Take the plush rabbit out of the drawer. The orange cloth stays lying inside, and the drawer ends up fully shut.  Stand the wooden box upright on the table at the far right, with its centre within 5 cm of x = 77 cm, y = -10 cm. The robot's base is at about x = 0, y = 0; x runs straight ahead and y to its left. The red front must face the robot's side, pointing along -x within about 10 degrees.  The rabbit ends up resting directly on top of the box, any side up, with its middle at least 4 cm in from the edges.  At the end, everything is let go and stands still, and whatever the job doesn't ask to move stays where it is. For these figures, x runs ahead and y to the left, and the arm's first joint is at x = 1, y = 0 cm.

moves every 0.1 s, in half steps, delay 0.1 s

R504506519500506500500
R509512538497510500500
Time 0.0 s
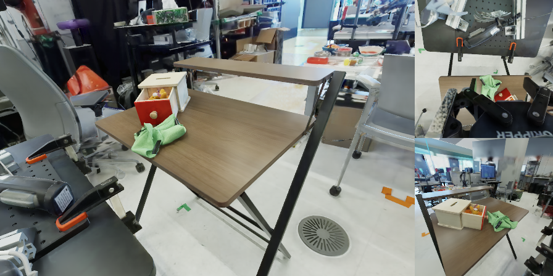C530 R430500335491599515423484562090e343404257

R516524572497520500500
R521534600496526501500
R527548633494536502500
R534558652491542504500
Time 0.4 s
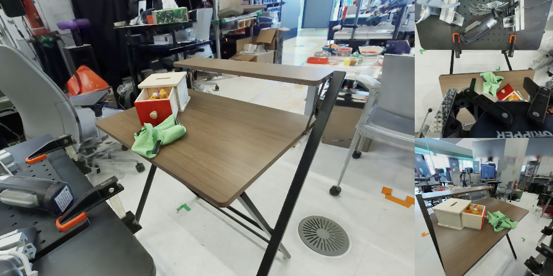C530 R433503346494599515430486570090e350400265

R538566669491546504489
R543570680489550505489
R547572685489550505491
R546574688491552504500
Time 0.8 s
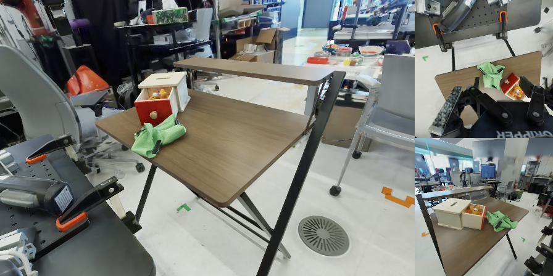C530 R437511369498599511448489585079e365395283

R546574688491552504500
R549574685491552504500
R551572684490552502500
R553572683491552501500
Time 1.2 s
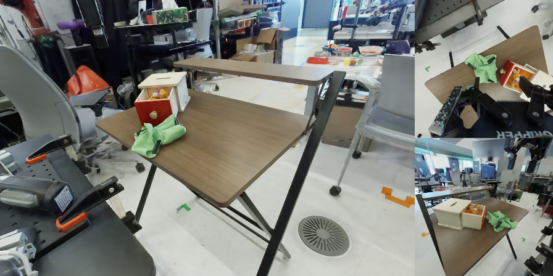C530 R443520396498600508472492596078e382398305

R551574684490550500500
R550576682488550501500
R548584676488546501500
R549588671487544502500
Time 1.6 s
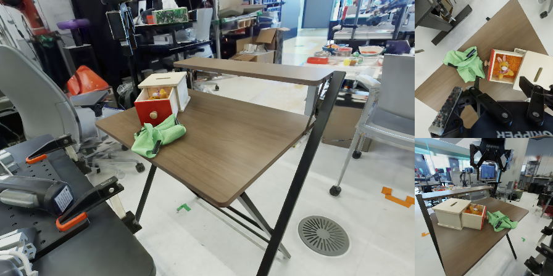C530 R448530422499600506496494600078e395410325

R548592652488538501500
R545592634487532499500
R537586606489522498500
R531576583492516499500
